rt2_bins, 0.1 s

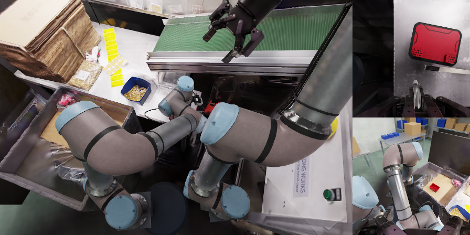R 371 -129 646, -28 65 -71, 92 39 0, 88. L 485 -70 55, 0 0 -100, 91 -41 0, 12. Camera 8 -3 998, 44 -2 -90, -8 -100 -2

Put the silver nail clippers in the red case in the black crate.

0 128 128 128 128 128 128 0 127 141 138 128 128 128 255
